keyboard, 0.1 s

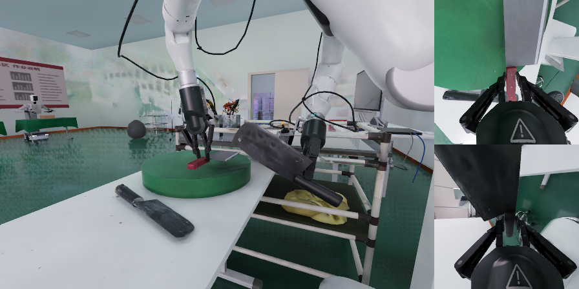R 231 196 501, -41 49 -77, 2 84 54, 31. L -51 176 683, 17 98 -7, 91 -19 -38, 29. Camera 306, 0 19 98, 100 2 0

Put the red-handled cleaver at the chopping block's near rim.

R> x31 L> w5 q4 x29
